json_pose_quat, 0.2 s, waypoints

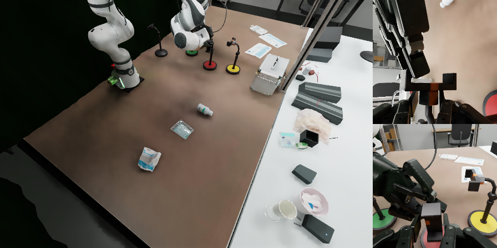R 405 -122 229, 5 90 -43, 100 -5 1, 38. L 410 -79 205, 82 -36 -45, -48 2 -88, 34. Camera 816 -1084 765, -29 49 -82, 85 52 1
{"right": {"position": [0.405, -0.122, 0.229], "rotation": [0.364, -0.612, -0.584, -0.390], "gripper": 0.038}, "left": {"position": [0.410, -0.079, 0.205], "rotation": [0.246, -0.529, 0.669, -0.461], "gripper": 0.034}}

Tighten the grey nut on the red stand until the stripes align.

{"right": {"position": [0.405, -0.121, 0.230], "rotation": [0.375, -0.606, -0.585, -0.388], "gripper": 0.048}, "left": {"position": [0.408, -0.079, 0.204], "rotation": [0.243, -0.527, 0.670, -0.463], "gripper": 0.048}}
